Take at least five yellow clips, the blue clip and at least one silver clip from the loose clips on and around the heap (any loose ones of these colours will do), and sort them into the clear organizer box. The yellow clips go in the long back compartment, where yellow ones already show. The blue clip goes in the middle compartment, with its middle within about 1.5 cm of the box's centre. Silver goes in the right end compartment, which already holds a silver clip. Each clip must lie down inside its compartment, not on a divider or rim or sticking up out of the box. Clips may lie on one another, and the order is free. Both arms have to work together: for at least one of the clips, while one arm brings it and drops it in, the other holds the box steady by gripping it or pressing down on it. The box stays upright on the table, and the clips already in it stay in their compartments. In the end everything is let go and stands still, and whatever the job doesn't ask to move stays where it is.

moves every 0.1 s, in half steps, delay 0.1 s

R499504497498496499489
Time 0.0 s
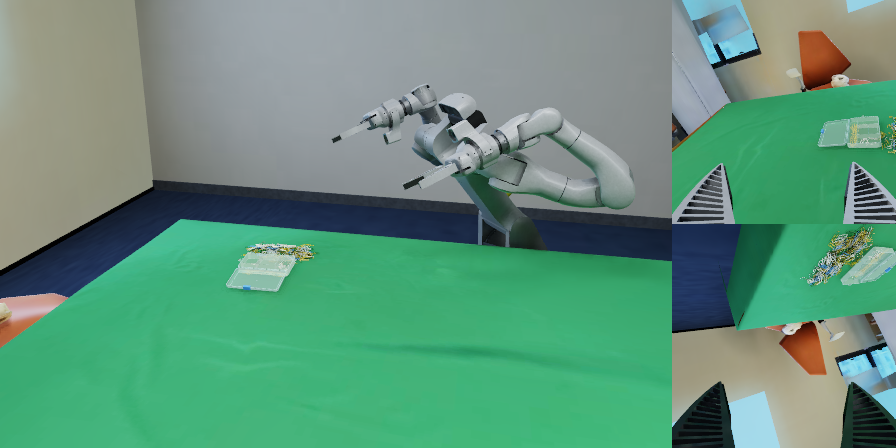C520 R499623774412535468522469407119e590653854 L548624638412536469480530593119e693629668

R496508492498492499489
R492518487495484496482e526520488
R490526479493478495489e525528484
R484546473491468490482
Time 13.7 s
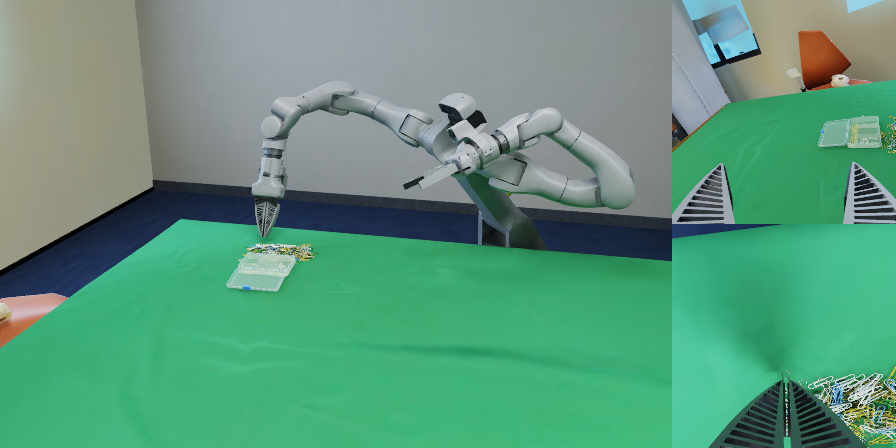C520 R442689720489593465594499467003e501603808 L548624638412536469480530593119e693629668

R494480500e506482502
R494486500e506484502
R495488496
R496490494
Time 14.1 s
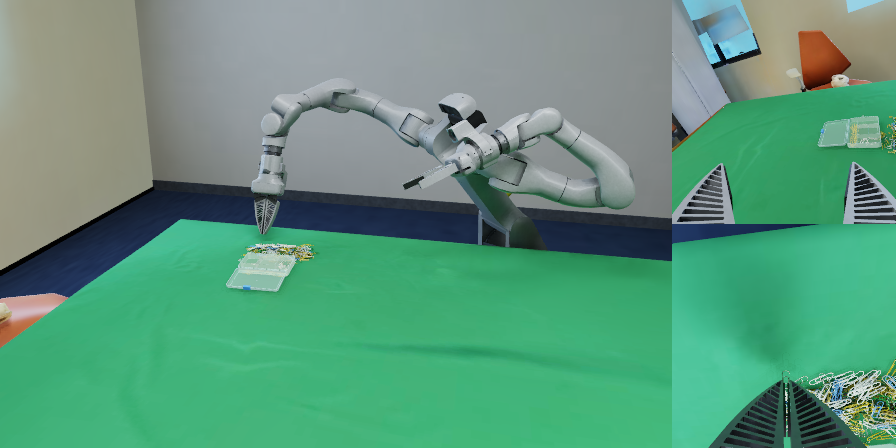C520 R441687720489593466594499467003e501601808 L548624638412536469480530593119e693629668

R497494497
R498494499
R498494499
hold
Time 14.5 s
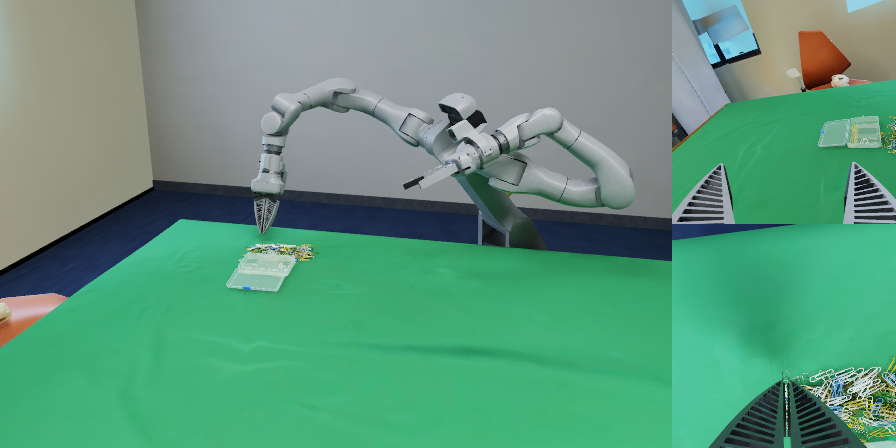C520 R441687720488593466594500467003e502600807 L548624638412536469480530593119e693629668

hold
hold
R499490497499502502498
R499482496
R496474469499506504498
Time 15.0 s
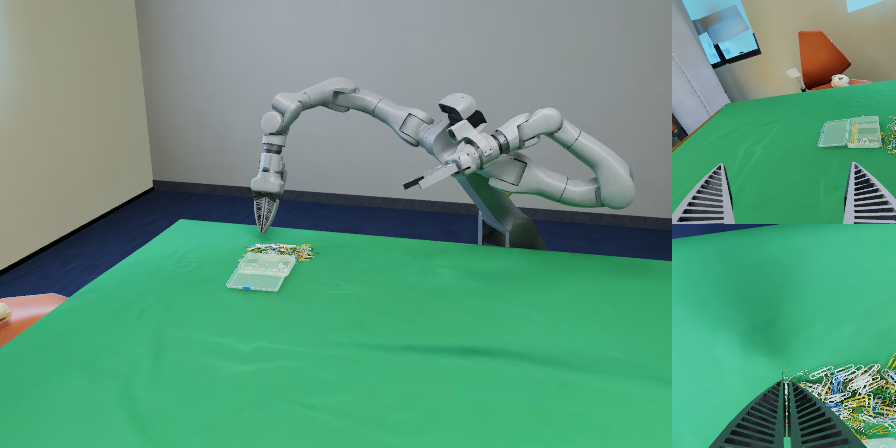C520 R441686720488593465594500466003e501600807 L548624638412536469480530593119e693629668

R493468442501510504498
R490478417502512507498
R491494401502514507498
R492504393502514507498
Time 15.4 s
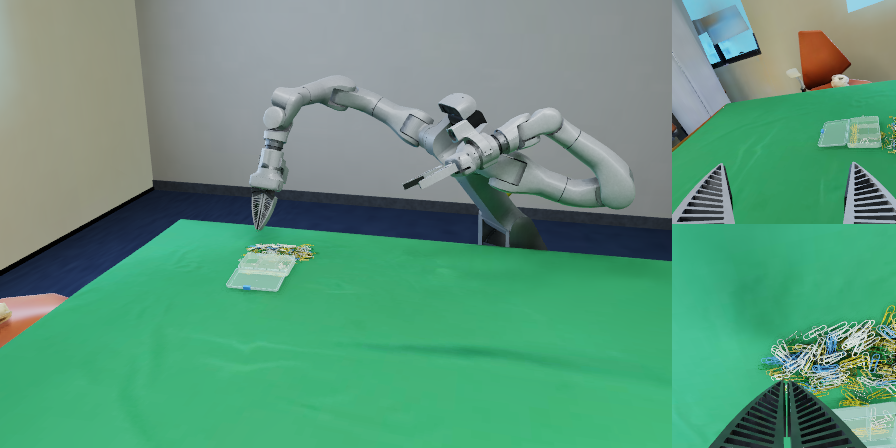C520 R439679707481592466591503458003e499597798 L548624638412536469480530593119e693629668

R492508393504514508498
R493510391502514507498
R492512387502514507498
R494526404502512507498
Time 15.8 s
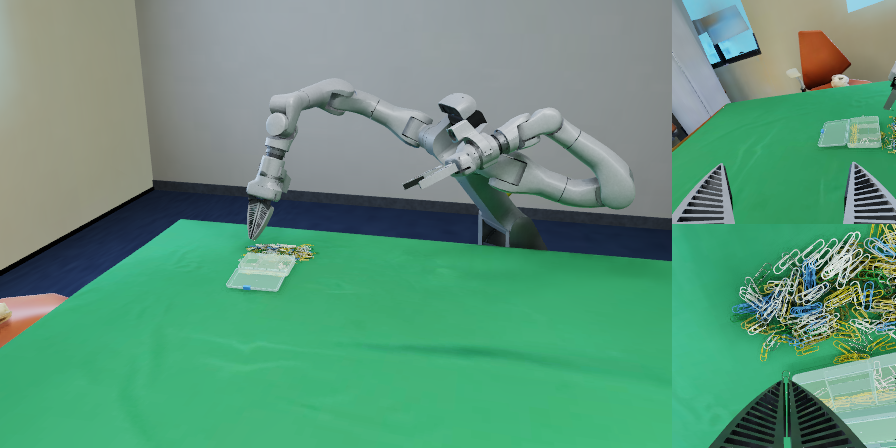C520 R436680687473591469585508448003e497598779 L548624638412536469480530593119e693629668

R499536421500510506498
R501538456501506504498
R502536484
R503524497
